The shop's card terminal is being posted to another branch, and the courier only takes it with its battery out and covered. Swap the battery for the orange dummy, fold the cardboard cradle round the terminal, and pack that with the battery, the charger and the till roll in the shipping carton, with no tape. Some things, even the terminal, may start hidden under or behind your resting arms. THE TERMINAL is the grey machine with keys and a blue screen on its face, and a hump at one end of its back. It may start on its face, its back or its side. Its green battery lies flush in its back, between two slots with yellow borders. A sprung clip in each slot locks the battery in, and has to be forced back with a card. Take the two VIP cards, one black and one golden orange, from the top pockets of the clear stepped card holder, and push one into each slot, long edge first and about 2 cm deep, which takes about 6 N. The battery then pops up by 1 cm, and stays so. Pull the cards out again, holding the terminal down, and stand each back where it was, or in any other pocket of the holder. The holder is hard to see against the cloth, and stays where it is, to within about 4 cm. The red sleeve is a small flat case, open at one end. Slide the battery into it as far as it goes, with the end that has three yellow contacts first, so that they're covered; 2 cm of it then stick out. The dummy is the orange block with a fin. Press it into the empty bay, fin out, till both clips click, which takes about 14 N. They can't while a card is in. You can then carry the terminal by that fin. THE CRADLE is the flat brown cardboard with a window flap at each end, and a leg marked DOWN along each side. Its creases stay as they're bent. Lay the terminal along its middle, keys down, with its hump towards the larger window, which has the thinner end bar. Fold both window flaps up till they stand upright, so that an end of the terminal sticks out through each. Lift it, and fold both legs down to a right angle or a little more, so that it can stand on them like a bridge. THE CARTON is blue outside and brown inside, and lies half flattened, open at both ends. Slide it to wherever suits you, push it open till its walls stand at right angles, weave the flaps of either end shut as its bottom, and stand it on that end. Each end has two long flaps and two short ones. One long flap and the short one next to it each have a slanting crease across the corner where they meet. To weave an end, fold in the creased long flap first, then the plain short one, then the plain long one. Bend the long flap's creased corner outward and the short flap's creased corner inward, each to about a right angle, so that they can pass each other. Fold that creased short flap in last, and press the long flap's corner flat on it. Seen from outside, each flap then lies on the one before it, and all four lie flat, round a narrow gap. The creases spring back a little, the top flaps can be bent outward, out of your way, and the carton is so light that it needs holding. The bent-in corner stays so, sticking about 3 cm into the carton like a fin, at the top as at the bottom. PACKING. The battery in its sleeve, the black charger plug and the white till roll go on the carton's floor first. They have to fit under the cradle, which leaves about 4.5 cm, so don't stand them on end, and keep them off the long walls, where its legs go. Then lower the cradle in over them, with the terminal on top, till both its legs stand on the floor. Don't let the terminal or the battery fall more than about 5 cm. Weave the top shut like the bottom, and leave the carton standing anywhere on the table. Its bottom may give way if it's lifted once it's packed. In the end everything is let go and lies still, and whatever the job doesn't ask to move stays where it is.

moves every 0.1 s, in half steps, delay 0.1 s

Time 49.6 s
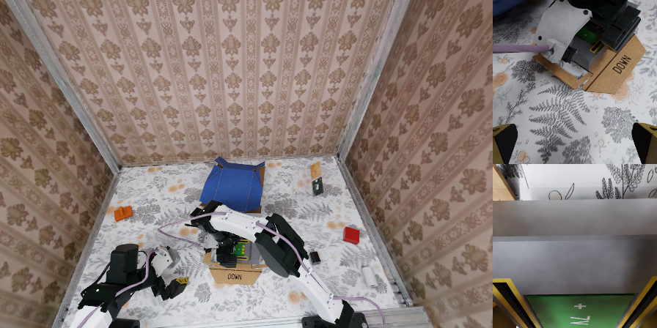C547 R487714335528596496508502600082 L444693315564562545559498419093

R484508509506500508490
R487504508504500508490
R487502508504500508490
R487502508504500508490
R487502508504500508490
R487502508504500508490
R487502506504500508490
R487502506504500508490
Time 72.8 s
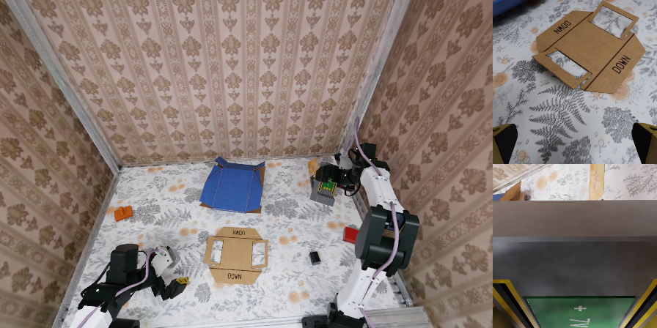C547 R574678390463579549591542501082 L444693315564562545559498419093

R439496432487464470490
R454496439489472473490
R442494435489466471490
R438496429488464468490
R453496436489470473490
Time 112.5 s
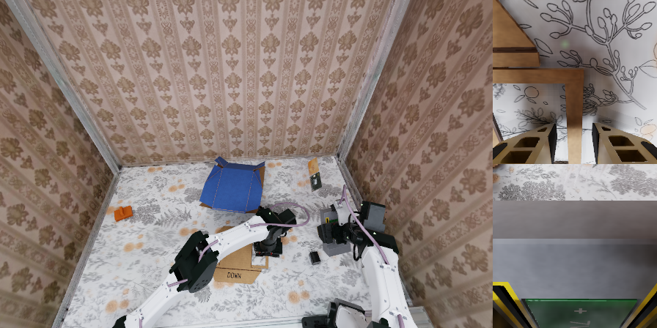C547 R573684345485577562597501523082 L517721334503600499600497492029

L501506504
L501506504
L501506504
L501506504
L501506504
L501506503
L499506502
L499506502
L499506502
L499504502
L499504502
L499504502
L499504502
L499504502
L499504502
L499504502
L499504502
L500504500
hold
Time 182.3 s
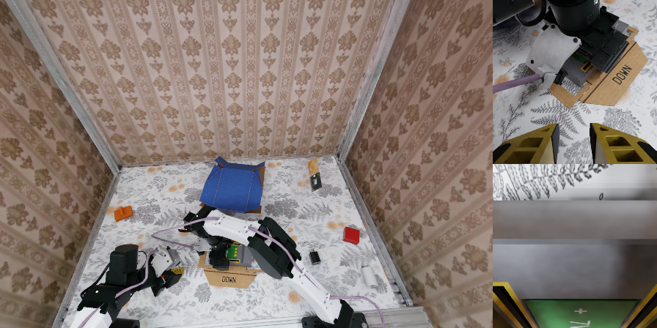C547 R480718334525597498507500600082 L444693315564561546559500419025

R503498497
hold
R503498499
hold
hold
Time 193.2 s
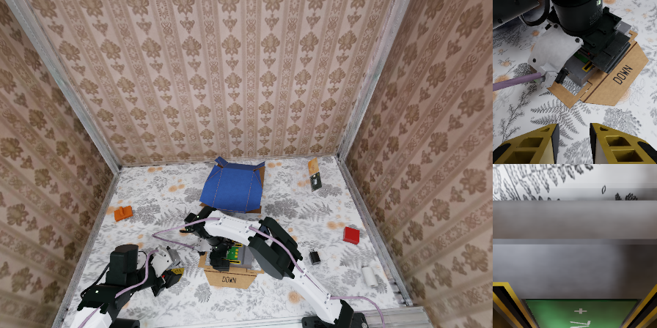C547 R481718334525597498510500599082 L444693315564561546559500419025

hold
hold
R498498499
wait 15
R498500499500500500514
R498500499500500500513
R500500500500500500512
hold
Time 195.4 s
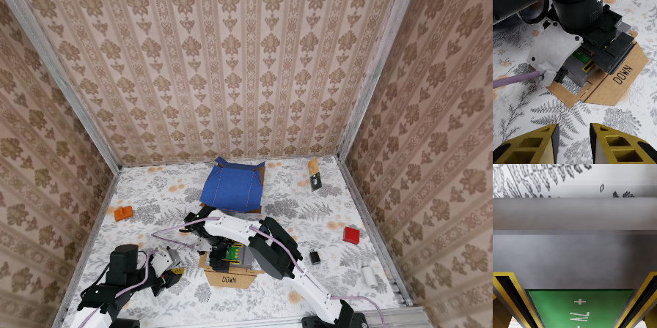C547 R481718334525597498511500599093 L444693315564561546559500419025

R501506498
R500506500
R500506500
R498506499
R498506499
R498506499
R498506499
R498506499
R498506499
R498506499
R498506499
R498506499
R498506499
R498506499
R500506500
R498500499
R496494501
R496488501
R494482500
R491478501 L502506507493496502500
R494474500 L504512512485490501500
R499476497 L506518524475482504500
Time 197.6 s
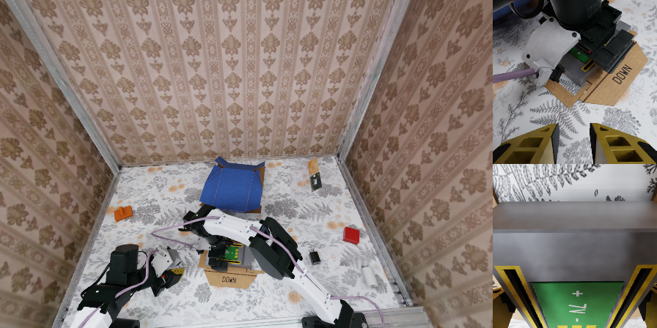C547 R480716334524597499511499599093 L444694315564562545558498419025

R502480494 L504514536473476505500
R504486495496500494500 L502500541482476504500
R502482494 L500494540490478505500
R502484494498500495500 L499492534494480504500
R503486492496500494500 L501490532497484503500
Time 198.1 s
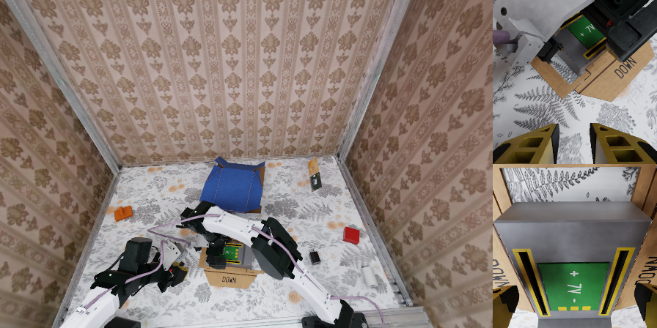C547 R478711335523597499511498599093 L446699316559573536565484426025

R505488493496500494500 L499492532496484501500
R502488494496500494500 L501494532496486501500
R504492495496500492500 L502492530495486502500
R505496493494500492500 L503490529499488502500
R506506494494500492500 L502488524504492501500
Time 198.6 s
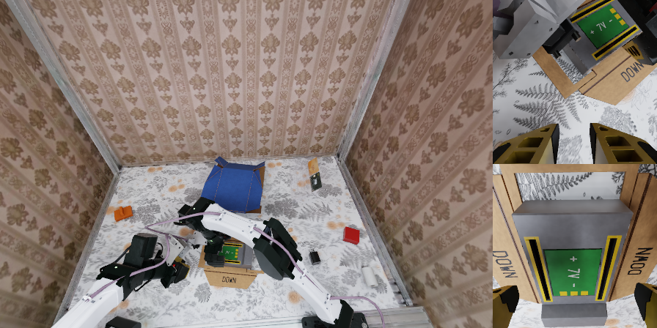C547 R477706335522598500511497599093 L446701319554577533570480432025

R509516493493500489500 L499488521504494499500
R509522493493500489500 L500488519506494500500
R506522494494500492500 L500488519506496500500
R506526494494500492500 L500486519506496500500
R506526494494500492500 L500486519506496500500
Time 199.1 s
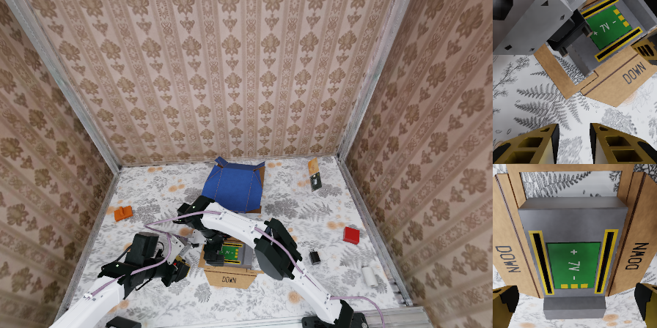C547 R477704335522598500511498599093 L446701319554578533572479434025

R506526494494500492500 L500486519506496500500
R506526494494500492500 L500486519506496500500
R506526494494500492500 L500486519506496500500
R506526494494500492500 L500486519506496500500
R506520496494500492500 L501490515506498500500
R505510498498500495500 L500494511
L500498506
R499492502 L501498504
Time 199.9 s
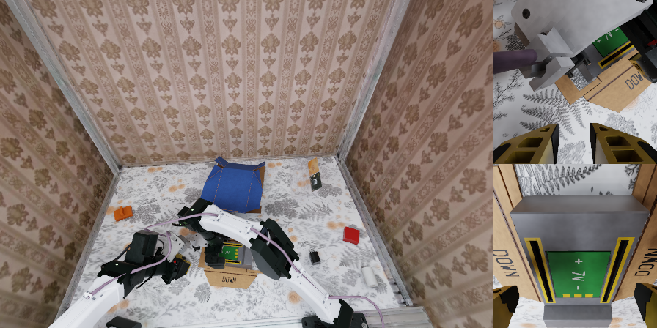C547 R478708334526596497511500599093 L446699321553577536573481434025

R499490502
R499492502
R499492502
R500492500
R499492502
R499492502
R499492502
R499490502
R518472492501512504460 L505510510487492502494
R538454482499524508460 L508520520473482505494
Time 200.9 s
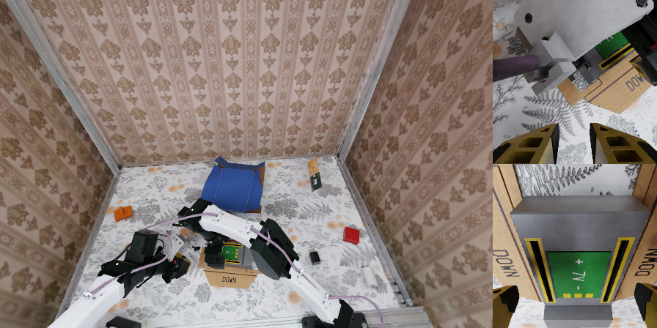C547 R478709334526596497512500599084 L446699322553577536573481434024

R556446475501536515460 L511526527464476506500
R550432484508546526466 L508530526459472507500
R539432499513552534475 L505530523459468509500
R529446502513554534491 L505530521457468508500
R528466506512556532500 L503536510450468510500
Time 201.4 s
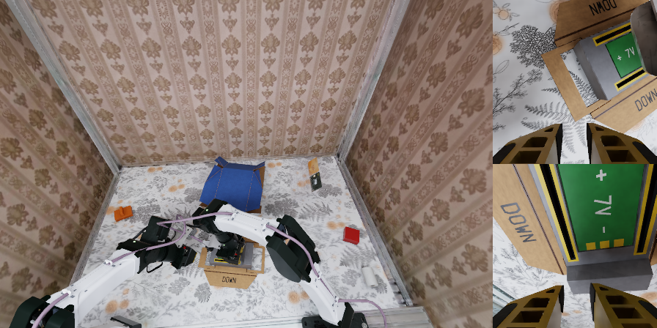C547 R492703326524596488533503594021 L450703330546584527581472449020

R529476508510556531500 L500542500445468510500
R524478509510556531500 L499542496443468511500
R521476512512556532500 L499542491442468513500
R518478515514556533500 L496538486445470512500
R517480517514556533500 L495536479447474511500
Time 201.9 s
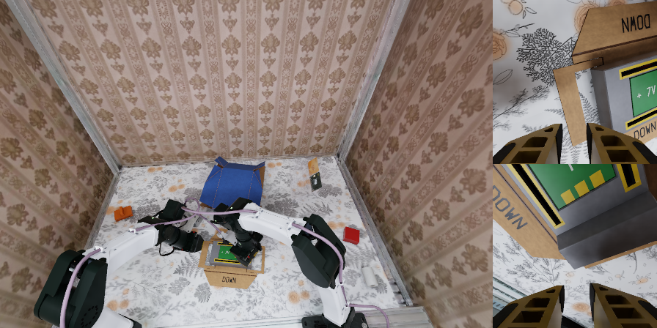C547 R502702323511598483562506578021 L453708339540591514590465473020

R515484518514558533500 L492530469454480511500
R513486522514558533500 L489526464461486509500
R511490523515556531500 L488518457468490508500
R510492527515556531500 L486514455475494506500
R507494528515556531500 L488514457476496506500
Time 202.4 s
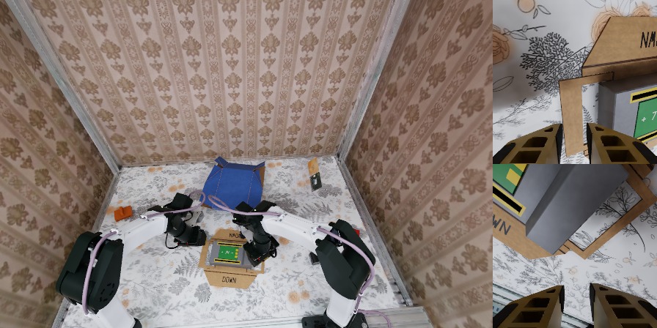C547 R510703322497599483584512553021 L454711342537593505592464487020

R506496532515556531500 L487514459479498505500
R502498535515556531500 L489512460479498505500
R501502539516556531500 L489512460481500506500
R498506542516556531500 L489512460481500506500
R495506545517554529500 L488512462481500506500
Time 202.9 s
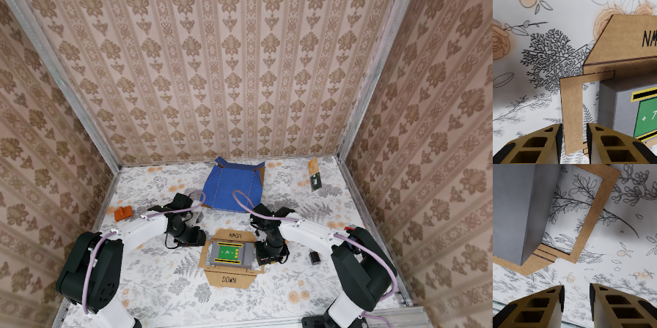C547 R515708322484598487596519521021 L454711342537593505593464488020

R486498544518540528500 L489512460481500506500
R481494546518532526500 L489512460481500506500
R480492544519526524500 L488512462481500506500
R483492543520524522500 L488512462481500506500
R486490540519522519500 L488512462481500506500
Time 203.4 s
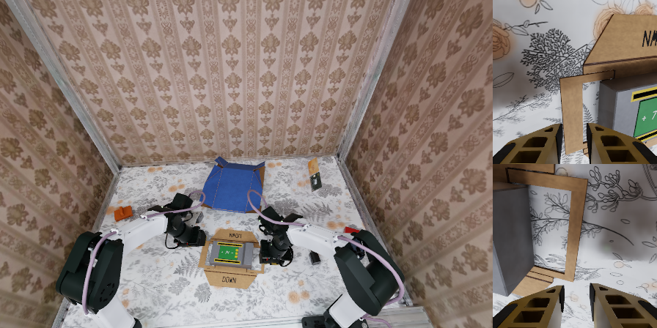C547 R516712324475597492597525499021 L454711341537593504593464488020

R483488541519518519500 L488512462481500506500
R483488543519516517500 L488512462481500506500
R483490543517514517500 L489512464483500505500
R485488537516510514500 L493510472486500504500
R489488532514508514500 L495508479490500503500
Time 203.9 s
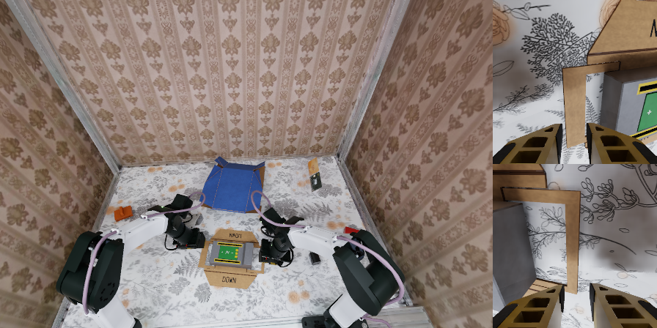C547 R516714326472596496596527491021 L453712339535594500593465490020

R490488528515506512500 L495506483491500501500
R493490525513504511500 L497506484493500502500
R493488525513504511500 L496506486493500502500
R493486525513504511500 L498504487494500500500
R493486525514504509500 L498504487494500500500
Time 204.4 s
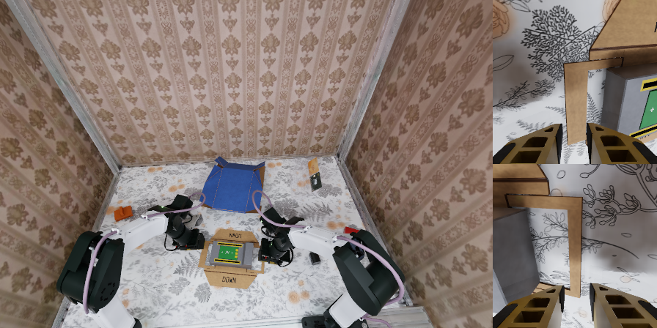C547 R515714327471596497595529490021 L452712338535594499593465490020

R493486525514502509500 L498504489
R493488525514502509500 L498504489
R493486525514502509500 L498504489
R493488525514502509500 L498504489
R493486525514502509500 L498504489
R493488525514502509500 L498504489
R493486525514502509500 L499502491
R493486525514502509500 L500502494
R493488525514502509500 L500502494
R493486525514502509500 L500502494
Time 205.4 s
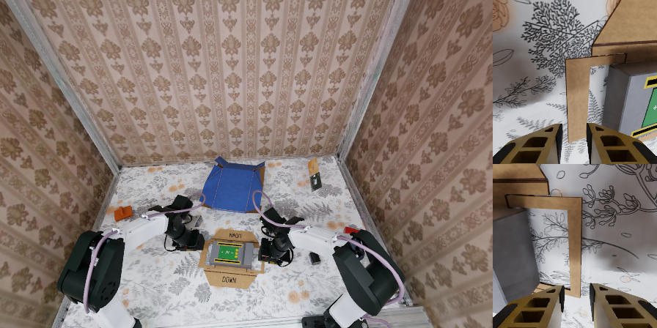C547 R515714327471596497595529489021 L452712337534594498593466491020

R493488525514502509500 L500502494
R493486525514502509500 L499502496
R493486525514502509500 L499502496
R493486525514502509500 L500502494
R493488525514502509500 L502502494
R493486525514502509500 L500502494
R494488523512502508500 L500502494
R495488520512502508500 L500502494
R495488520512502508500 L500502494
R494488517510502508500 L499502496
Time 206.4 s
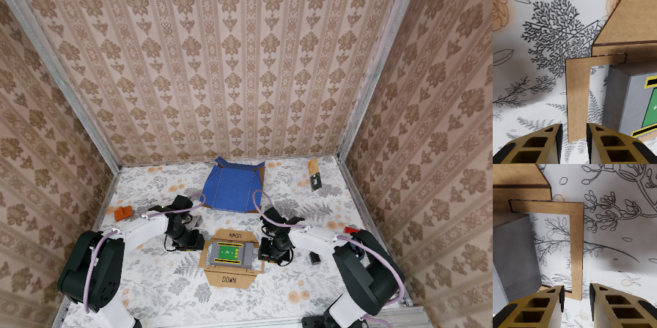C547 R515714327470595498595529489021 L452712337534594497593466491020

R493486519510502508500 L499502496
R493486519510502508500 L500502494
R493486519510502508500 L502502494
R493486519512502508500 L502502494
R493486519510502508500 L502502494
R494486517510500508500 L500502494
R495486515509500505500 L499502496
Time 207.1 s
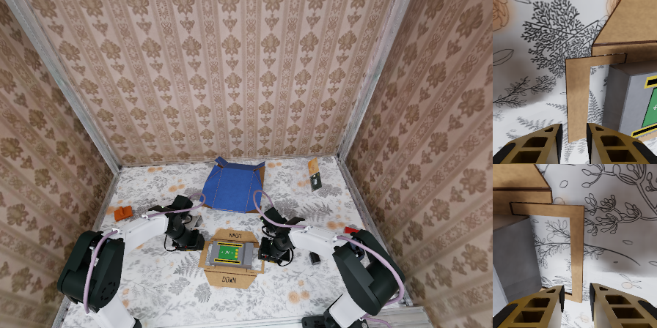C547 R515715328470595499595530489021 L452712337534594497593466491020

R495486513509500505500 L499502496
R495486513509500505500 L500502494
R495486513509500505500 L500502494
R495486513509500505500 L499502496
R495486513509500505500 L499502496
R495488513509500505500 L500502494
R497490509507500505500 L500502494
R498496506 L499502496
L499502496
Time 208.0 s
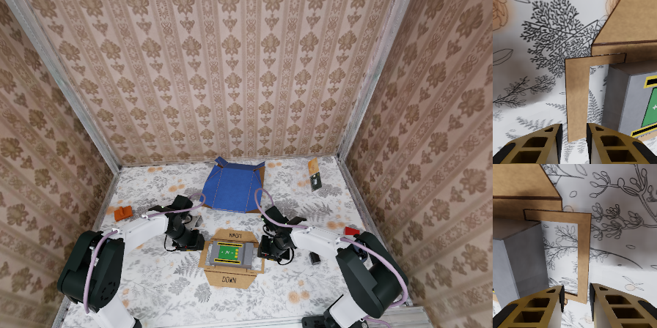C547 R514713330467594503594533490021 L452712337534594497593466491020

L500502494
L502502494
L502502494
L499502496
L499502496
L499502496
L499502496
L499502496
R500506500 L502506494
R500512500 L502512494
R500516500 L504518495
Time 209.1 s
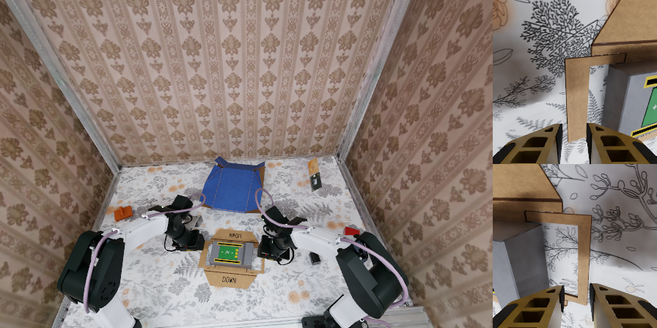C547 R514713330467594503594533490021 L452712337534594497593466491020

R500520500 L504524495
R500522500 L506526496
R500526500 L506526500
R500526500 L509524503
R500530500 L511522506505500498500
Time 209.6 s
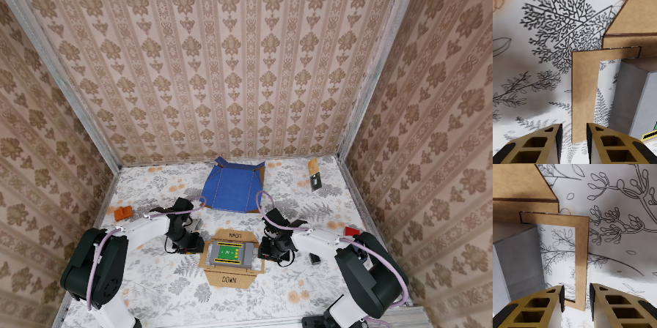C547 R514715330466594505593534490021 L452715335533594494594466492020

R501530498 L511520506505500498500
R501530498495500496500 L511518506505500498500
R501528498495500496500 L511516506505500498500
R499526497495500496500 L511516506507500498500
R499528496495500496500 L511516506505500498500
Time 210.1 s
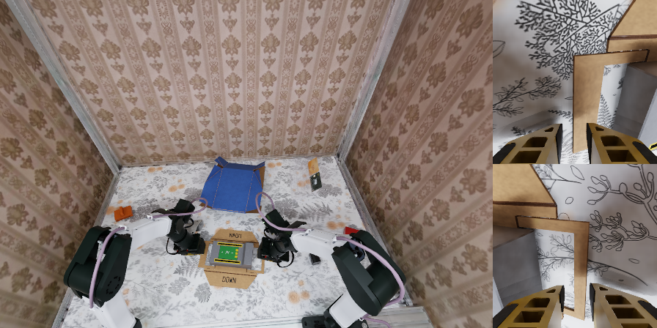C547 R514717330465594506593535491021 L452718335533594494594466493020

R499528496495500496500 L509516505505500498500
R498526495493500495500 L510514508505500498500
R498522495493500495500 L511512506505500498500
R496518494495500496500 L513510505505500498500
R493516495 L513508505505500498500
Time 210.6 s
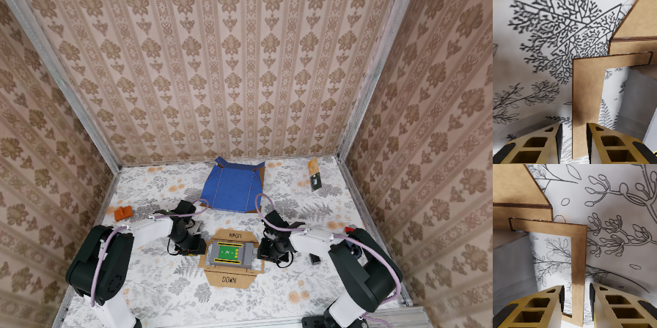C547 R514719330466594505593535491021 L453719335533594494594466493020

R492516497 L513508505
R492516497495500496500 L511508504
R491516495495500496500 L513508505
R489516496495500496500 L513508505
R489514496495500496500 L511508506
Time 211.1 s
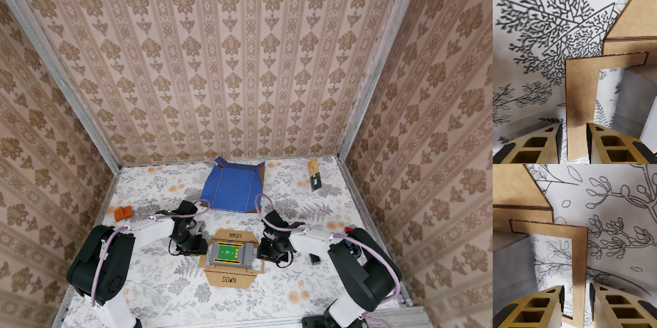C547 R514719331465594505593535490021 L454719335533594494594466493020

R491514497495500496500 L508506507505500498500
R492512499 L506506506507500498500
R492512499 L506506506507500498500
R492512499 L506506506507500498500
R492512499 L506506506
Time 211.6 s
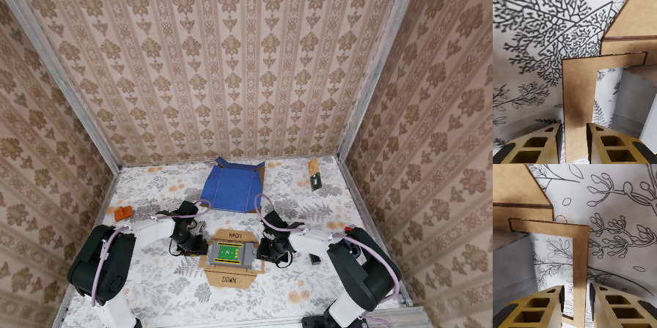C547 R513719330466594505593535490021 L455720335533594494594466493020

R492512499 L506504506
R492512499 L506504506
R491508501 L504502508
R493504502 L504502506
R498504499 L502502505
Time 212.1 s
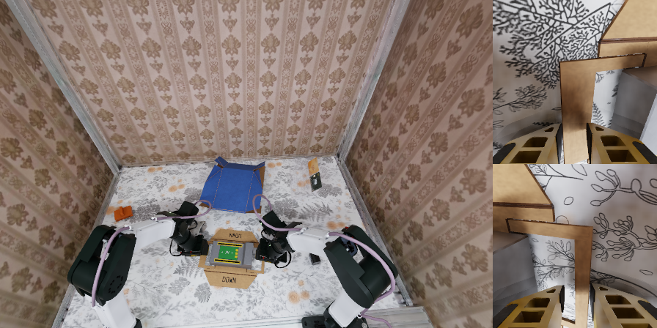C547 R512720330466594504593534490021 L455720335534594495594466492020

R501504498 L502502505
R501504498 L502502505
R501504498 L502502505
L502502505
R501504498 L502502505
R503504499 L501502503
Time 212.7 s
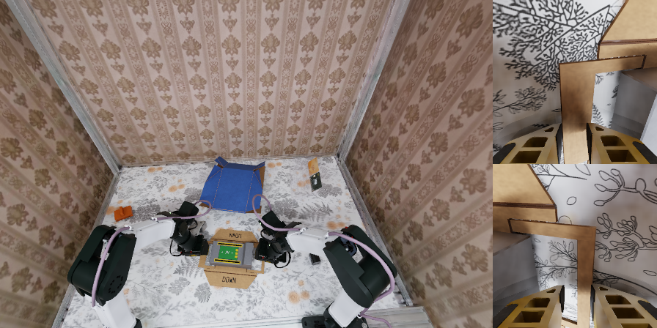C547 R512720330466594504593534490021 L455720335534594495594466492020

R503504499
R503504499
R503504499
R503504499
R503504499
R503504499
R503504499
R503504499
R503502499 L501500503
R503500499 L503500503
L503498503
R501498498 L503496503
L503496503
R501496498 L503494503
R501496498 L503494503
R501494498 L503492503
R499492497 L503492503
R499492497 L504490501
R498490499 L506488502
R499488502 L506486502
R497486501 L506486502
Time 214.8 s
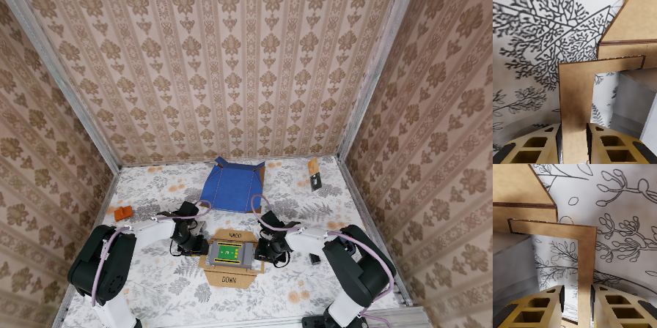C547 R512720330467594504594533490021 L455720335534594495594466493020

R497484501 L506484502
R497482501 L506482502
R497482501 L506480502
R497480503 L508478503
R497478503 L508476503
R495476502 L509474505
